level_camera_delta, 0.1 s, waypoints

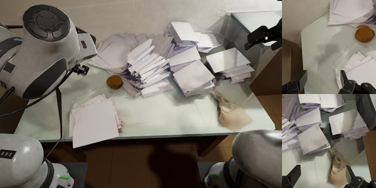R 409 313 453, 0 88 47, 100 1 -1, 88. L -270 401 441, -32 78 54, 88 46 -14, 68. Camera 715, 1 78 62, 100 -1 0

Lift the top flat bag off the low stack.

L561555482503510528490
